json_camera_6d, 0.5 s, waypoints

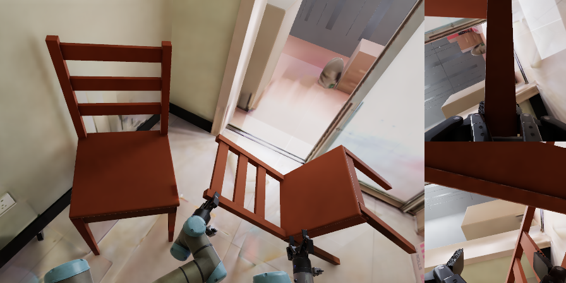R 388 417 1160, 8 -76 64, -39 57 72, 87. L 8 255 1177, 42 -50 76, -58 50 64, 37. Camera 1447, 16 -66 -74
{"right": {"position": [0.388, 0.417, 1.160], "rotation": [0.916, 0.311, 0.255, -0.394, 0.567, 0.724], "gripper": 0.087}, "left": {"position": [0.008, 0.255, 1.177], "rotation": [0.699, 0.710, 0.080, -0.581, 0.500, 0.641], "gripper": 0.037}}

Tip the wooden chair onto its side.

{"right": {"position": [0.565, 0.426, 1.109], "rotation": [0.930, 0.368, 0.005, -0.259, 0.645, 0.719], "gripper": 0.088}, "left": {"position": [0.009, 0.253, 1.174], "rotation": [0.698, 0.713, 0.073, -0.573, 0.494, 0.654], "gripper": 0.030}}
